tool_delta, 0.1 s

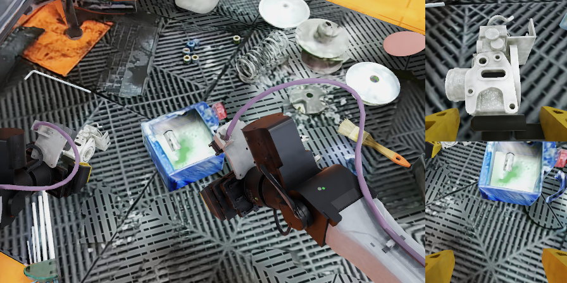R 64 656 346, -40 78 49, 78 1 62, 70. L -250 818 468, 36 62 69, 89 -1 -46, 66. Camera 854, 4 84 54, 100 -5 0

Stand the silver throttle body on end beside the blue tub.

R500500500500500500501 L503498501500501500499
